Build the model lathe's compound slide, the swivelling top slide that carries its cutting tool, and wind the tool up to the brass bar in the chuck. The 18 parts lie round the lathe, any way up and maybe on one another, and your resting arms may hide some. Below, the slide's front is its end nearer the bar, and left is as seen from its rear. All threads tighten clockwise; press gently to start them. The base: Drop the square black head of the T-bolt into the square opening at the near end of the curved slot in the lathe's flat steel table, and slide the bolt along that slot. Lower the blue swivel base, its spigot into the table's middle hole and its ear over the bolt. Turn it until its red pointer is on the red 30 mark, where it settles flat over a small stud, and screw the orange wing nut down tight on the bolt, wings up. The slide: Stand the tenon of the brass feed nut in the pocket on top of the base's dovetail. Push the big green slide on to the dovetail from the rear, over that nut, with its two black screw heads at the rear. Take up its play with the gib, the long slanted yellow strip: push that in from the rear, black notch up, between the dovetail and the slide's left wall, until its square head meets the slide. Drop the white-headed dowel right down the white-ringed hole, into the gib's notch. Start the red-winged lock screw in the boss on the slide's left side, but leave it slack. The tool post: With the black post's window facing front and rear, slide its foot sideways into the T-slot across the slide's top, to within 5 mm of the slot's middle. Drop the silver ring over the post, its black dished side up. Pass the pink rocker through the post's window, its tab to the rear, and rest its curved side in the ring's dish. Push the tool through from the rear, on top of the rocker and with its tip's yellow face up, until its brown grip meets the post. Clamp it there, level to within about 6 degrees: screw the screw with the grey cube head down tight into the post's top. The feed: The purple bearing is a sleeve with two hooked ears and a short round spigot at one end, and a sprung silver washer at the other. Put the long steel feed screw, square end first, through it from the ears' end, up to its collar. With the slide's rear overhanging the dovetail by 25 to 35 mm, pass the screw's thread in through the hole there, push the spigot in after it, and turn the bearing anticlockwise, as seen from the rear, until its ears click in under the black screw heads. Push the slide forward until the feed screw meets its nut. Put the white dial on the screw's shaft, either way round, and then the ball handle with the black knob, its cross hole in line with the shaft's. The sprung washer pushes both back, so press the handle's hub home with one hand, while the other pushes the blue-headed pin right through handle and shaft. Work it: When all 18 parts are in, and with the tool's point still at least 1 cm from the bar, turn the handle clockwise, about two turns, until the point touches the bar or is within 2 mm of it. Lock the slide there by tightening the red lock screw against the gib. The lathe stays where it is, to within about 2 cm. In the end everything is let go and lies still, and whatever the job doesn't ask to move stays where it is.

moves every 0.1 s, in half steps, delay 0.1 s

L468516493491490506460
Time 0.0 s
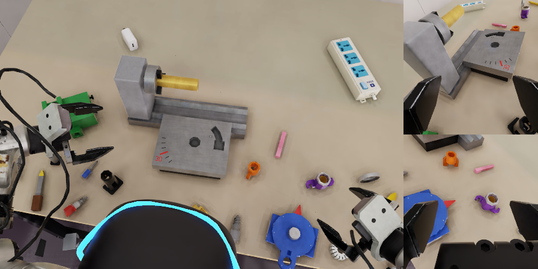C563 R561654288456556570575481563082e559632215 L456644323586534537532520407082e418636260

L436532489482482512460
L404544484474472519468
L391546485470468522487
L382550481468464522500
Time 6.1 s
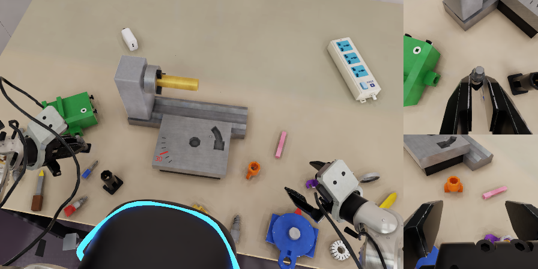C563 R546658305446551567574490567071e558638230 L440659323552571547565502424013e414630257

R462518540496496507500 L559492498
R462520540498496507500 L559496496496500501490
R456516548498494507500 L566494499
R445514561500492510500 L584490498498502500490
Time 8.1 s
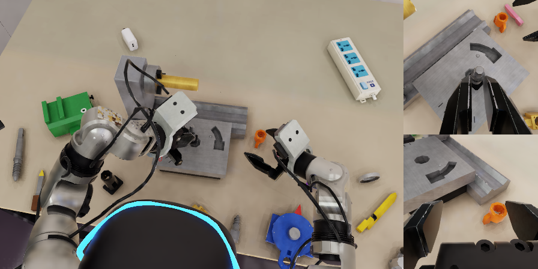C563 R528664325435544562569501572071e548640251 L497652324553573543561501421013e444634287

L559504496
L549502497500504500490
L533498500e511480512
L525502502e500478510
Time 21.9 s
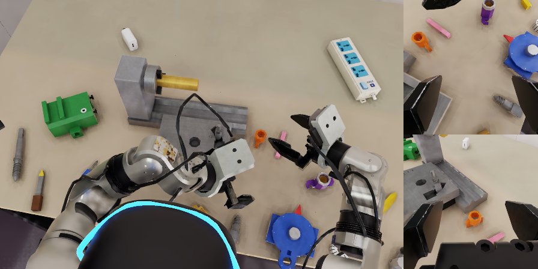C563 R539650327433537565571505570071e553633254 L523656300569571517526498403080e455636288

L533550439501564506500
L532554443503564505500
L527556457503554505500
L524556463503548505500
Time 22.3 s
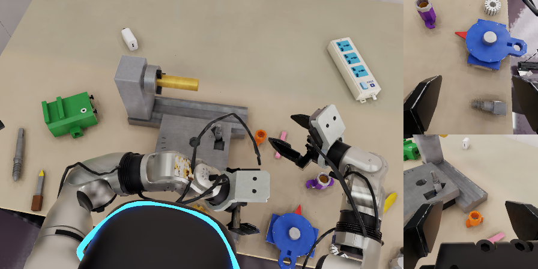C563 R539650327433537565571505570071e553633254 L530662285569571486483497402080e456631291

L514540489505526503500
L503524512507506502500
L495512524504494501500
L496508526504492501500
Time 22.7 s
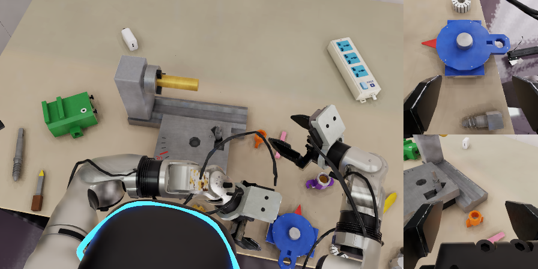C563 R539650326433537565571505570071e553633254 L533667279564571472463496407080e460630291

L498506525504490501500
L496508526505490503500
L497506521504492501500
L499504513
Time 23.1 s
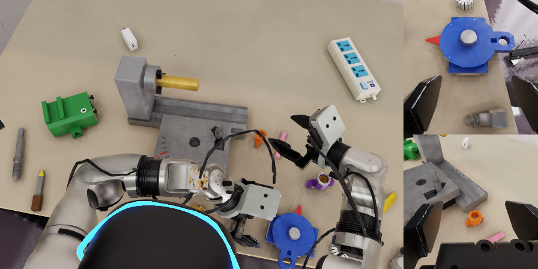C563 R539650326433537565571505570071e553633253 L532668281564572474465497406080e459630291

L499502506
hold
hold
hold
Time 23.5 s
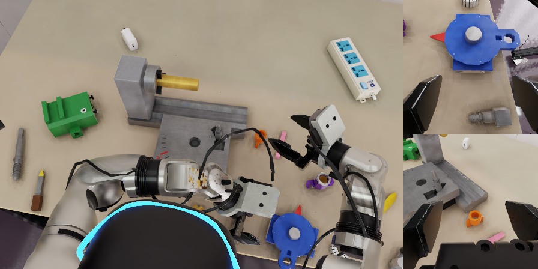C563 R539650326433537565571505570071e553633253 L532668282565572476467498406080e460630291

L516520498501500498500
L532538496503502497500
L534546496
L528538497504502499500
L523532494
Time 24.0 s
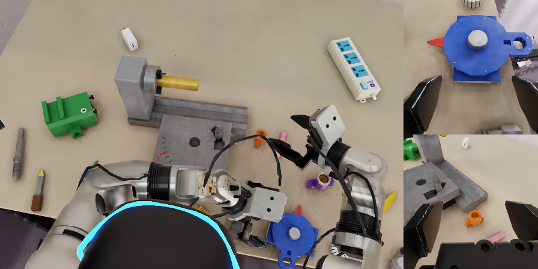C563 R539650326433537565571505570071e553633253 L537673281566571477467500406080e463633289

L521530495
L515520492
L505512497
L501504496500502502460
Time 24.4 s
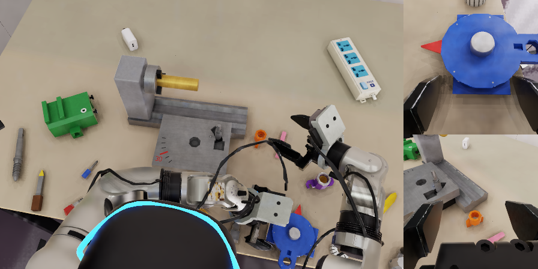C563 R539650326433537565571505570071e553633253 L541677281566571478467501406080e467634287

L499504496500502502460
L499502494500502500460
L499502496500500500460
L499502496500502500460
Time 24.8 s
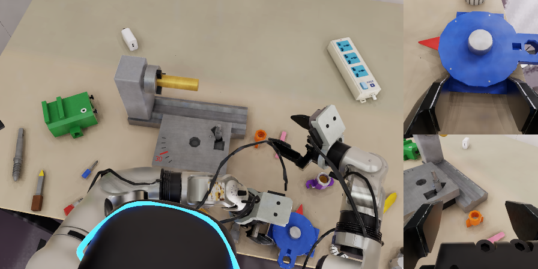C563 R539650326433537565571505570071e553633253 L540678281566572477467501406059e467634287

L499502496500500500460
hold
hold
L498484499
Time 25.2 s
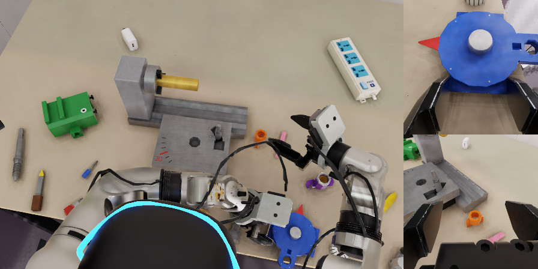C563 R539650326433537565571505570071e553633253 L541678281566571478467502406059e466634287

L498468499
L500454498
L508444498
L510456498
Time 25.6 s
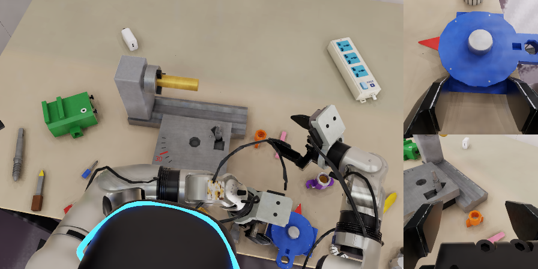C563 R539650326433537565571505570071e553633253 L539674281564573478467501406059e466633288

L508472498
L508482500
L509482502
L509482502
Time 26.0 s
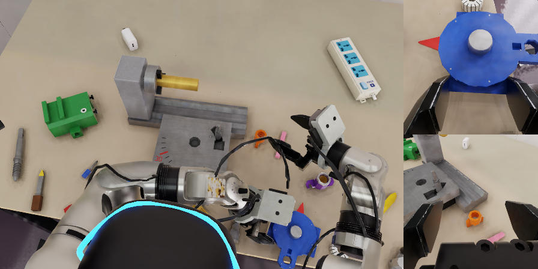C563 R539650326433537565571505570071e553633253 L539672280564573478466501406059e466632289

L509484502
L508488500
L506492501
L502494501
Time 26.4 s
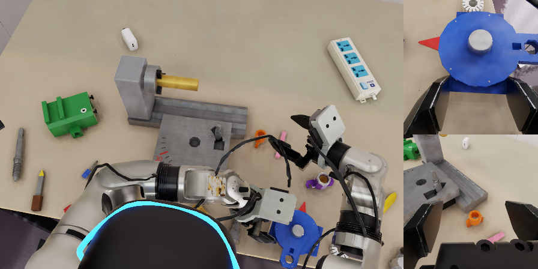C563 R539650326433537565571505570071e553633253 L540670281566572477466501406059e466631289

hold
hold
hold
L472478513521510493490
L445458528544520485490
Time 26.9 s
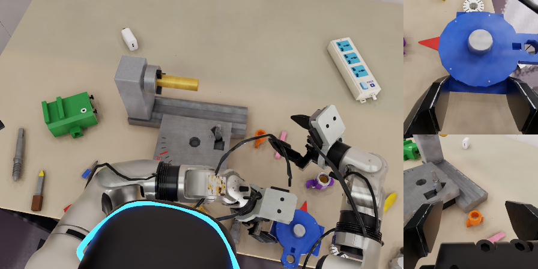C563 R539650326433537565571505570071e553633253 L540670281566571478466502406059e465630290

L422442537563528479490
L423436529568532474490
R481496490485494516483 L421432529570534473490
R462490478473488531483 L423432529570534473490
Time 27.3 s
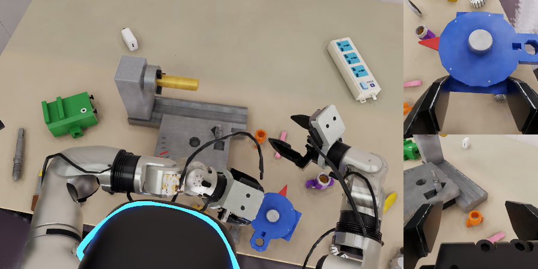C563 R539650326432537564571508570064e553633254 L524659290573568495456541420059e446622291

R446482470462482546490 L423432529570536473490
R436478466457480553500 L423432531570536473490
R432478465456478556500 L421434531570534473490
R434482464453478554500 L422432533572534473490
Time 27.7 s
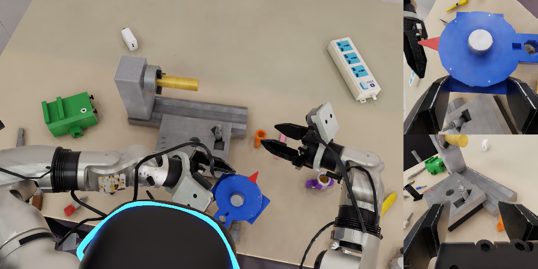C563 R529647321417528548556543571055e552632256 L509647297583556505453575453059e428613285

R434482464453478554500 L420430536572534473490
R436480464453480554500 L415434541572532475490
R434480464453480554500 L422442535562528477490
R436476464453478554500e490502509 L426450534555524479490
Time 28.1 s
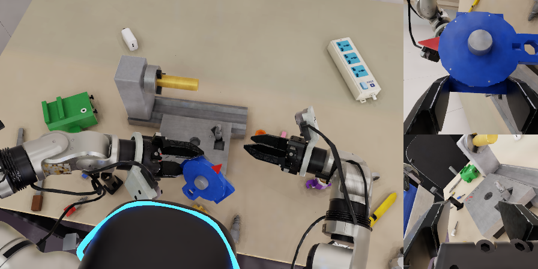C563 R520644315407513535533572561055e550632258 L497636302591540508460591493059e419607276

R436476464454478556500e489504507 L453470526532512488490
R438476463454478556500 L474490519515502494490
R434478466456478556500 L489498513
R438480465453478554500 L493500514500494498490
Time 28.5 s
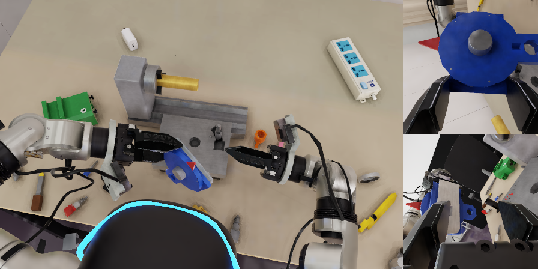C563 R509640309403489523500591542055e547634259 L491631304594533504467593514059e417606274

R447482469458482547500 L492500516500492500490
R457480473465486541500 L494502516500492500490
R473484484479490525500 L495500512500494500490
R488488493491494513500 L498500509
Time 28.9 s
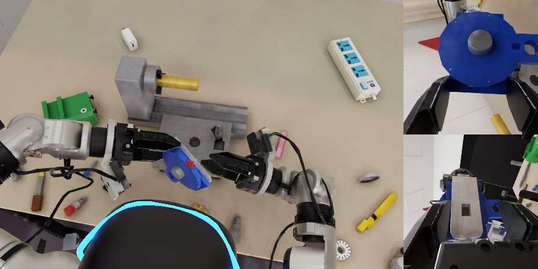C563 R499637304407467519470594517055e542639258 L490631305594533506467593514059e417606274

R498496499 L499500504
L500500500
R496498501
R496498501
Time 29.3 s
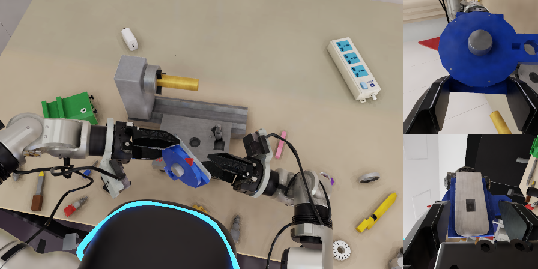C563 R500637304408467519469594515055e542640258 L490631305594533507467593514059e417606274

R496498499
R496498499
hold
hold
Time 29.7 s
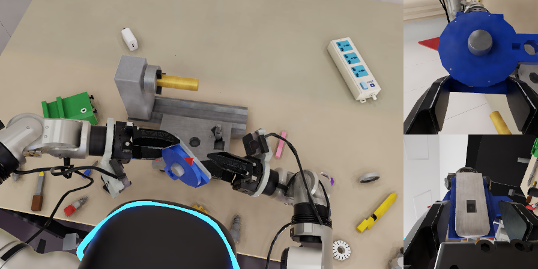C563 R499637304408466518469594515055e541640258 L490631305594533507467593513059e417606274

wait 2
R488492503501500504500
R479486505499500506500
R475480508500502508500
R485486508499504506500
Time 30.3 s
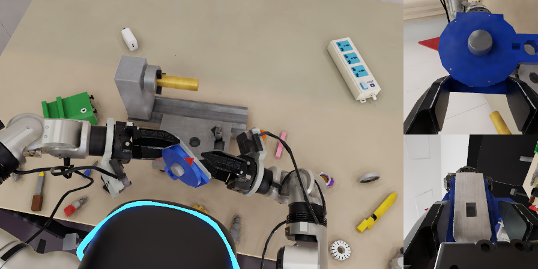C563 R496636304408465517467593515055e540640259 L490631305594533507467593513059e417606274

R489490507
R491494504e502500500
R491494504e504498499
R488494503
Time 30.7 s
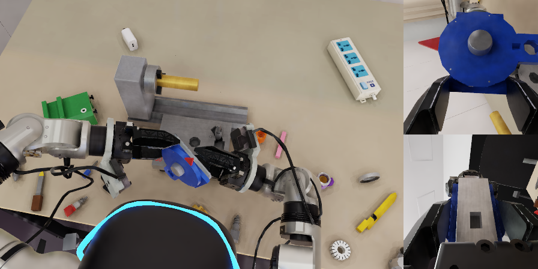C563 R494633305409463519465593515055e538641259 L490631305594533507467593513059e417606274

R486496503
R486494503
R495496503
hold
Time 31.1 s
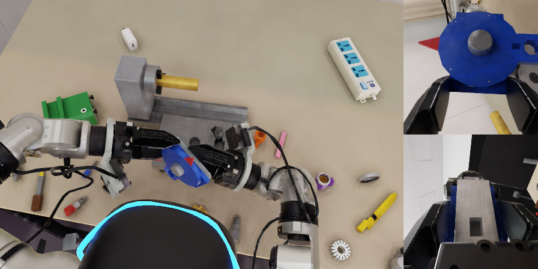C563 R491633306409463518465593515055e537641259 L490631305594533507467593513059e417606274

hold
hold
R502500501500500500460
R502500501500500500460
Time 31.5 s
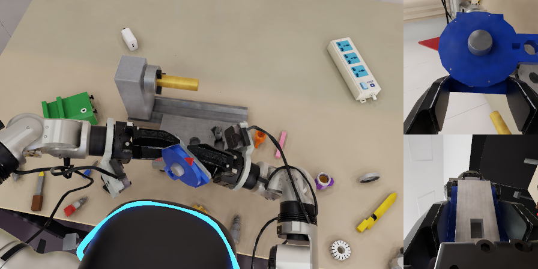C563 R491632306409463518465593515048e537641259 L490631305594533507467593513059e417606273

R502500501500500500460
R502500500500500500461
R502500500500500500461
R502500500500500500461
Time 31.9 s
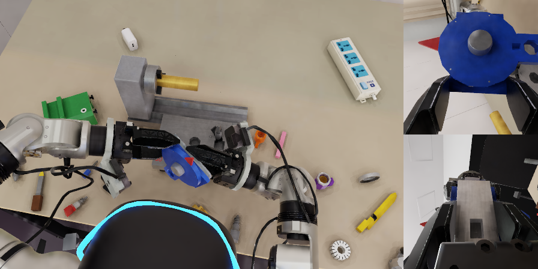C563 R491632306409463518465593515040e537641259 L490631305594533507467593513059e417606273

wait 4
L500500500500500500514
L498500500500500500512
L498500500500500500510
R496498499
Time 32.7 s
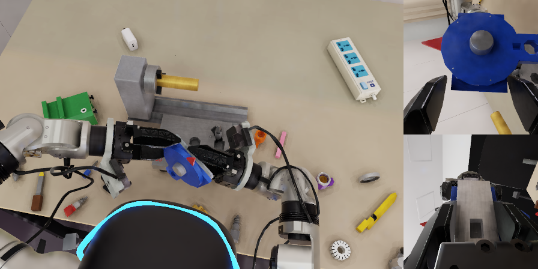C563 R492633306409463519466593515040e537641259 L490631305595532507467594513069e417606273

R496498499
hold
L482496500
L467490498
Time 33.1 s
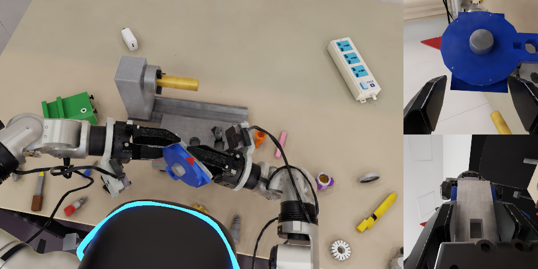C563 R491633306409463519465593515040e537641259 L490631306594532507467594513069e417605273

L458488498
L472494494
L476496495
L479496497
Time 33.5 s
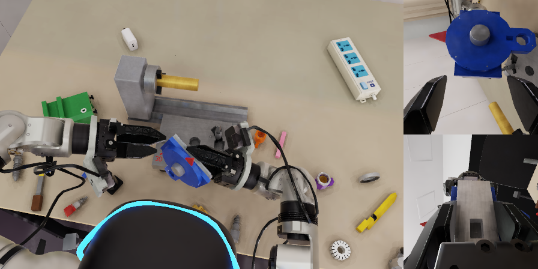C563 R491633306409463518465593515040e537641259 L484629305594532507467594513069e416603270

L479496499
L481498498
L483498498
L483498498
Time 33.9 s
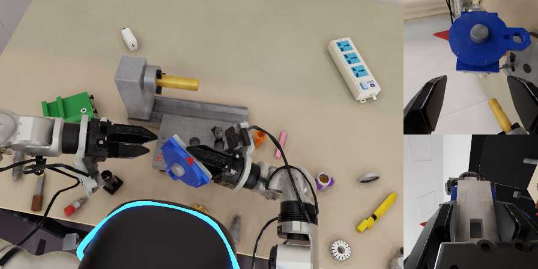C563 R491633306409463518465593515040e537641259 L480627305595532507467594513069e416602269

L483498498
L487500499
L492502500
L496504501
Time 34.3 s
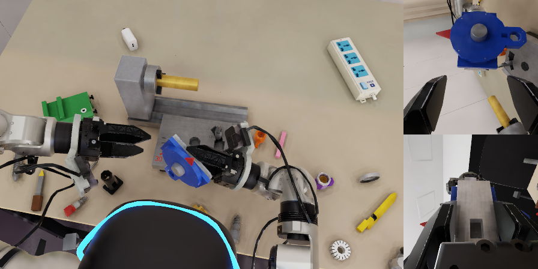C563 R491633306409463518465593515040e537641259 L478627305595532507467594514069e415601268

L498504500
L498504500
hold
hold
hold
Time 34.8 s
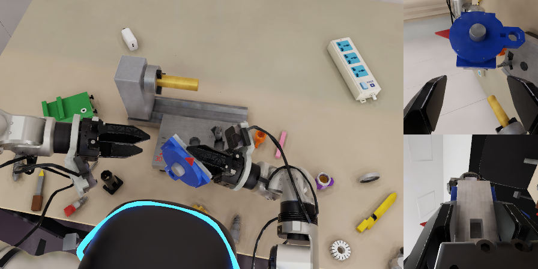C563 R491633306409463518465593515040e537641259 L478627305594532507467593513069e415601268

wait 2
R500496510509508479490
R501494522519516460490
R503490528528522446490
R502490533531524439490
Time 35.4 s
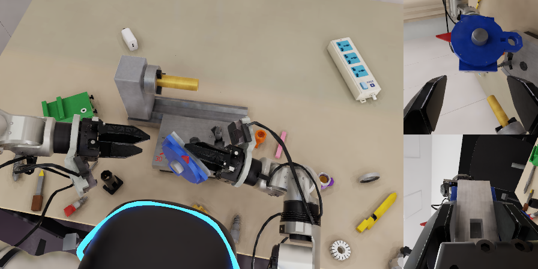C563 R491633308405476522480596522040e538641260 L478627305594532507467593513069e415601268

R502490534532524437490
R502492534532524437490e521478509
R504500536532524435490e524478507
R502504534530524435490
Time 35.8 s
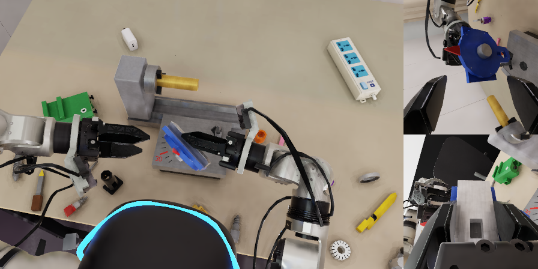C563 R492633314406508534522589539040e539639261 L478627305594532507467593513069e415601268

R496506534530522437490
R503508536532526437490
R505512540534526434490
R508516543533528432490e499482515
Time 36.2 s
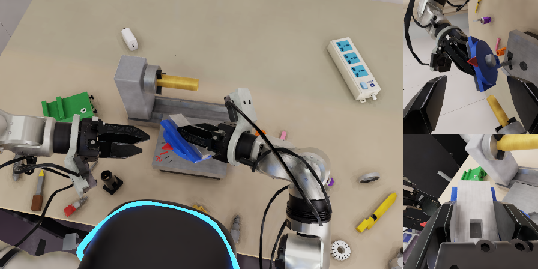C563 R492635319419533548556567549040e540636263 L478627305594532507467593513069e415601268

R511520545533528432490e497482515
R510524543533528432490
R510528543534528434490
R513530544536530434490
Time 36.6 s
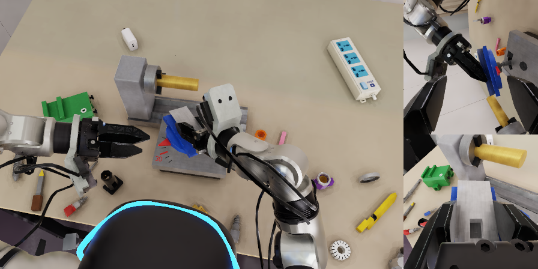C563 R492639324442550564581531549040e538634265 L478627305594532507467593513069e415601268

R516536539529526448490
R516540533523520459490
R516524523515514478490
R514510517509510487490
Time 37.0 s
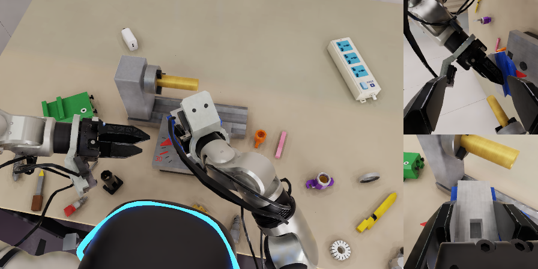C563 R492647328464554576590500543040e535635265 L478627305594532507467593513069e415601268

R513496513507508496490
R515494513507508496490
R513492513507508496490
R513492511505506497490
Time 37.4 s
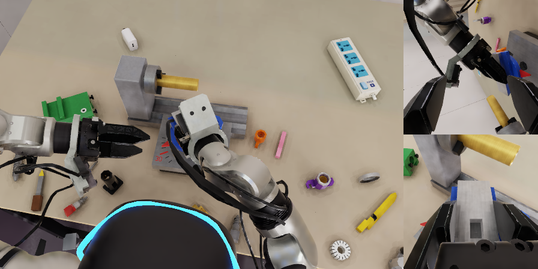C563 R492647329465554577591499542040e535636265 L478627305594532507467593513069e415601268

R511494510506506499490
R506494507
R503496505
hold
